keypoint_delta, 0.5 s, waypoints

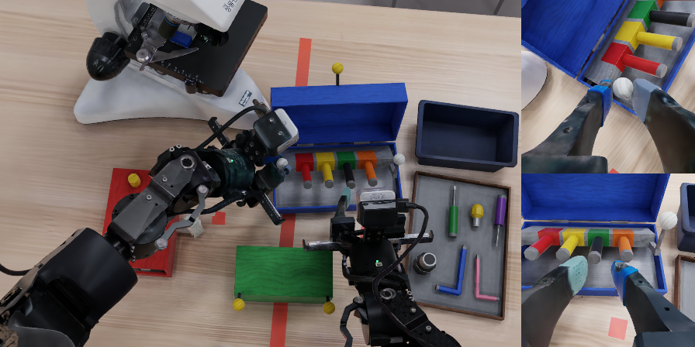R 133 819 277, -5 43 90, 100 0 6, 24. L 28 810 318, 58 72 38, 54 0 -84, 15. Camera 890, 0 94 35, 100 0 0

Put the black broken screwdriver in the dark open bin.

R495504498505502499497503497 L500500500494500510506500491
